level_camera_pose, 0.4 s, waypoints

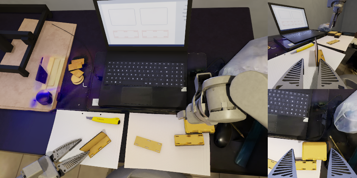R 115 723 218, 0 98 20, 100 -1 3, 115. L -321 793 130, 74 33 59, 61 5 -79, 50. Camera 812, -13 90 42, 99 15 0
R529681304500598520600499503115 L420698282574533559561505421050

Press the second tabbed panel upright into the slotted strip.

R530682305501599515600499500115 L420699282574534558560505421050
